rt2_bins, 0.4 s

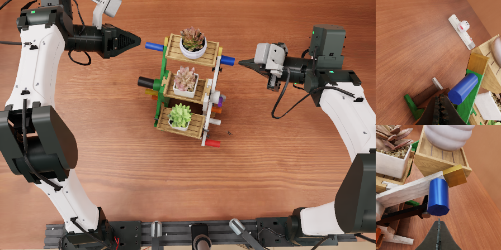R 385 -116 209, 35 88 -33, 91 -24 34, 0. L 446 142 220, 19 -86 -47, -64 -47 61, 0. Camera 27 19 880, 30 0 -95, -3 -100 -1

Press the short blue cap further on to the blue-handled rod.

0 128 128 128 128 128 128 255 128 128 128 128 128 128 255
